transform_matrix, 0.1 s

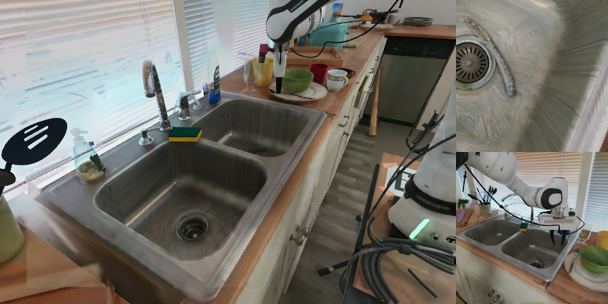R 540 -253 83, -1 -8 -100, 40 -91 7, 34. Camera 199 654 445, 45 -68 -58, -85 -53 -3
matrix: 0.915 0.403 -0.011 0.540 0.400 -0.912 -0.085 -0.253 -0.044 0.073 -0.996 0.083; gripper: 0.034

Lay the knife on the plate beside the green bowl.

matrix: 0.753 0.658 -0.006 0.583 0.658 -0.752 -0.036 -0.190 -0.029 0.023 -0.999 -0.026; gripper: 0.035
